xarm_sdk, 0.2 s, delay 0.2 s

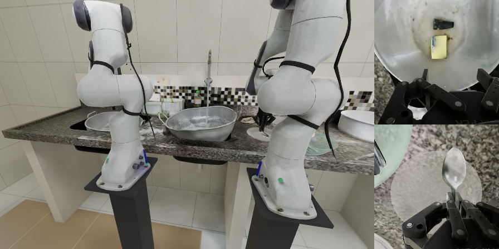R 412 -337 244, 0 0 -100, -18 98 0, 9. L 496 658 304, 5 -1 -100, 98 -20 5, 88. Camera -538 -53 628, 91 17 -37, 18 -98 0
right.set_servo_cartesian([412.4, -336.5, 243.9, 179.9, -0.2, -169.5])
right.set_gripper_position(91)
left.set_servo_cartesian([496.0, 657.7, 304.0, 177.2, 0.2, 78.6])
left.set_gripper_position(850)

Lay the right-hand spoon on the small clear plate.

right.set_servo_cartesian([422.8, -336.6, 220.2, 180.0, 0.1, -168.7])
right.set_gripper_position(3)
left.set_servo_cartesian([496.2, 657.9, 304.0, 177.1, 0.1, 78.7])
